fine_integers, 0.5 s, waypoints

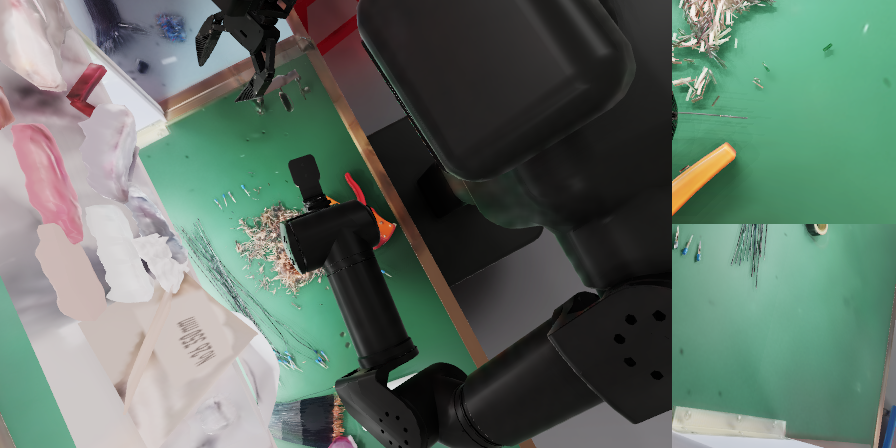R 275 -335 185, 79 22 -58, 29 -96 2, 95. L 203 -48 28, -4 -21 -98, -99 15 1, 1. Camera 234 77 1001, -5 -10 -99, -89 46 0
27533,-33545,18549,-26628,-4042,-13837,9460,20347,-4845,2841,19330,-22466,1945,89

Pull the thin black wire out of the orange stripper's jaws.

27533,-33545,18549,-26628,-4042,-13837,9460,20518,-4913,4535,18976,-22858,1960,0
